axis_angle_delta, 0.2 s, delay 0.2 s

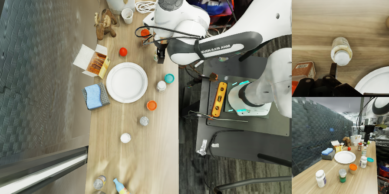R 481 -98 138, 2 3 -100, -16 99 2, 76. Camera 473 254 932, 4 -17 -99, -98 -18 -1

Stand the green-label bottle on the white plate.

position: 0.7 -2.2 -1.4; rotation: -0.81 0.50 -0.30 1.6; gripper: 7.6
